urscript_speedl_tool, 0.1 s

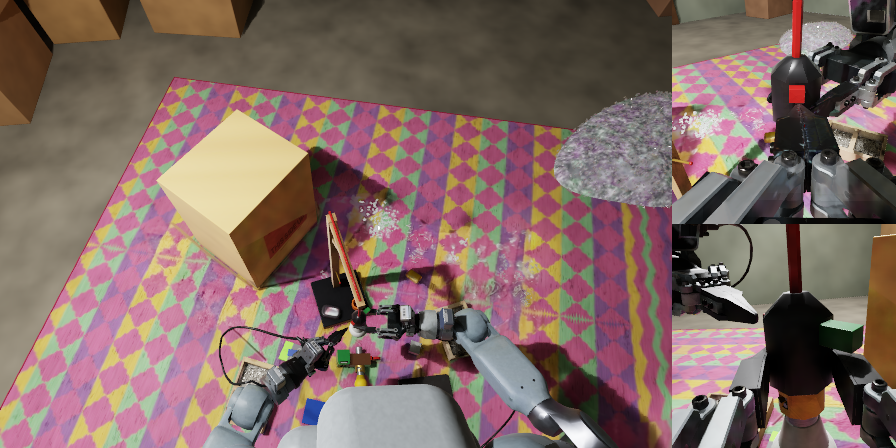R 31 1137 327, -100 0 7, 7 0 100, 38. L -2 1117 296, 74 17 65, 66 -1 -75, 0. Camera 1476, -2 88 48, 100 2 0

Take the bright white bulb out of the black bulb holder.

speedl(in_tool([0.000, 0.000, 0.000, 0.00, 0.00, 0.00]), a=5) # right
rq_move(255) # right
speedl(in_tool([-0.005, -0.002, -0.030, 0.00, 0.00, 0.00]), a=5) # left
rq_move(255) # left
